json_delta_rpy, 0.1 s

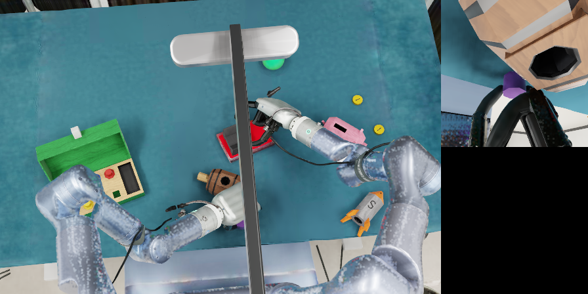R 450 -79 74, -27 85 -46, 95 30 0, 73, tips -13 83 132, -24 142 147, -25 78 85, -39 80 71, -56 81 63. L 237 -49 20, -44 -24 -87, 49 -87 -1, 31, tips 32 92 122, 54 121 141, 40 78 77, 54 79 64, 69 81 54. Camera -60 29 1331, 35 -3 -94, -9 -100 0

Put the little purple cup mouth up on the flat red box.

{"right": {"grip": 0.79}, "left": {"position": {"x": -0.5, "y": 0.1, "z": 6.1}, "grip": 0.00}}
